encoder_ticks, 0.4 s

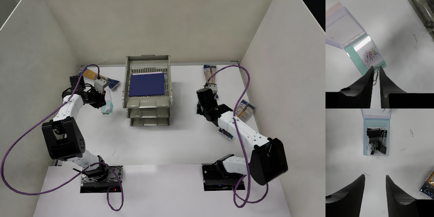R joints 25 72 47 -25 25 25, 308 -227 141, 71 -13 -69, -17 -99 1, 29. L joints 12 89 63 -33 31 40, 367 318 126, 53 -40 -75, -59 -81 1, 8. Camera -169 -6 968, 50 0 -86, -2 -100 -1
2327,2864,2588,1759,2332,2328,29,2185,3064,2769,1673,2398,2508,8

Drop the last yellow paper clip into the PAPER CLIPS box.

2327,2864,2588,1759,2332,2328,29,2189,3125,2763,1739,2365,2488,4
